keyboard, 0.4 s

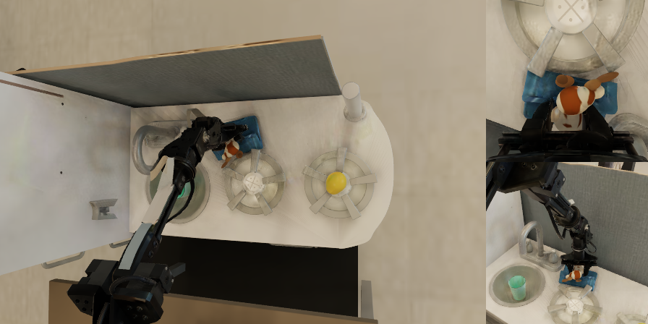R -255 692 64, 2 100 7, -91 4 -41, 31. Camera 732, -31 95 2, 95 31 0

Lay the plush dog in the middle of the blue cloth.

> r12 w1 x27
